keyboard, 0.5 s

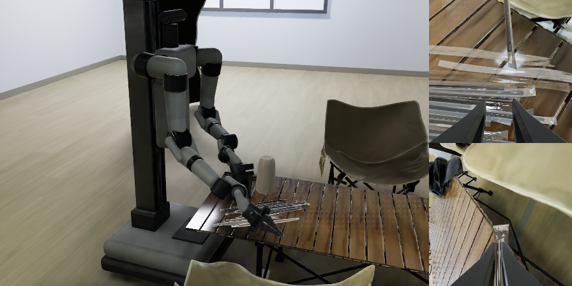R 215 805 1330, 80 48 -36, -58 78 -24, 6. L 122 803 1594, 26 70 -67, -93 -1 -37, 26. Base. Camera 875, 0 34 94, 100 0 0

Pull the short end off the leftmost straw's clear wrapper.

R> x6 L> d4 f5 s15 i1 q1 x1
